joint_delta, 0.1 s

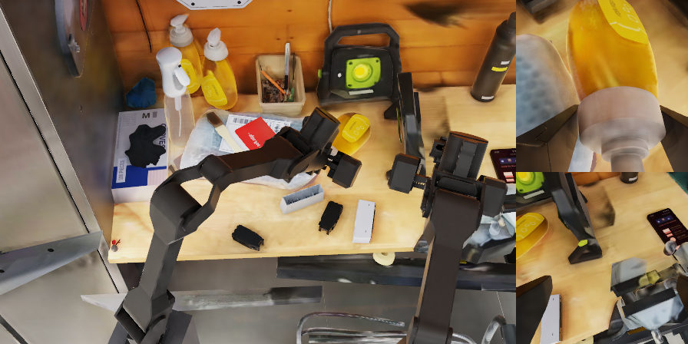R joints -1 71 73 -43 1 0, 357 -240 270, 74 -3 -67, -4 -100 0, 86. L joints -30 114 79 -11 -7 -11, 468 -14 92, 65 -24 -72, -29 -96 5, 48. Camera -312 -100 1175, 53 17 -83, 29 -96 0

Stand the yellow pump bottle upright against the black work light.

L506423370682528562494
